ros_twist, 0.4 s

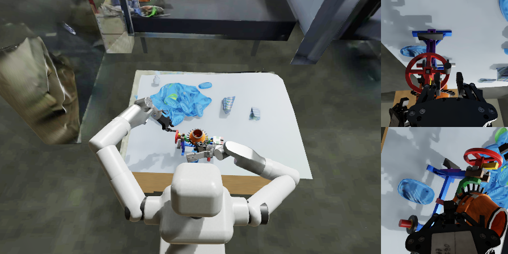R 365 -4 186, 38 52 -76, 75 30 58, 0. L 505 151 181, -5 -50 -87, 99 -10 0, 26. Camera -122 19 1243, 51 1 -86, 3 -100 1

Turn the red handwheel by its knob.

right_twist: {linear: {x: -0.006, y: 0.075, z: -0.052}, angular: {x: -0.43, y: -0.46, z: 0.31}}
right_gripper: {position: 0.000}
left_twist: {linear: {x: 0.000, y: 0.000, z: 0.000}, angular: {x: 0.00, y: 0.00, z: 0.00}}
left_gripper: {position: 0.026}
